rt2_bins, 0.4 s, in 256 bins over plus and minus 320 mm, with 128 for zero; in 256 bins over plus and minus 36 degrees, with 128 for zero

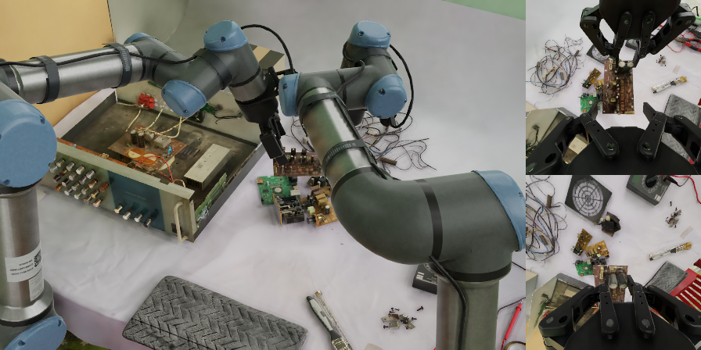R 560 -73 245, -9 15 -98, -87 -50 0, 37. L 525 23 258, 19 -34 -92, -86 -50 1, 88. Camera -581 -507 1307, 65 34 -68, 46 -89 0

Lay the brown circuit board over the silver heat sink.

0 128 128 128 128 128 128 255 133 120 107 130 128 121 1
